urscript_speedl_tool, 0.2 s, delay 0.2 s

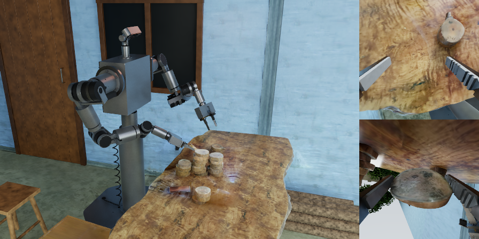R 67 804 1724, 87 48 5, -17 20 97, 71. L 213 763 1961, 40 86 -31, -62 0 -79, 78. Camera 880, 0 34 94, 100 0 0

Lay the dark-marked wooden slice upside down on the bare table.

speedl(in_tool([0.064, 0.021, 0.043, -0.03, 0.02, 0.15]), a=5) # right
rq_move(34) # right
speedl(in_tool([0.000, 0.000, 0.000, 0.00, 0.00, 0.00]), a=5) # left
rq_move(0) # left
